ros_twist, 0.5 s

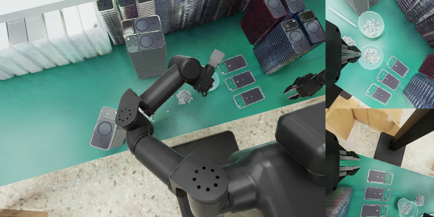R 208 -339 117, -7 25 -97, 96 27 0, 19. L 367 29 105, 17 -23 -96, -74 -68 3, 2. Camera 127 293 968, 20 -6 -98, -27 -96 0

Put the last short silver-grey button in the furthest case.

right_twist: {linear: {x: 0.000, y: 0.000, z: 0.000}, angular: {x: 0.00, y: 0.00, z: 0.00}}
right_gripper: {position: 0.020}
left_twist: {linear: {x: 0.098, y: -0.259, z: -0.017}, angular: {x: -0.42, y: -0.33, z: -0.31}}
left_gripper: {position: 0.000}
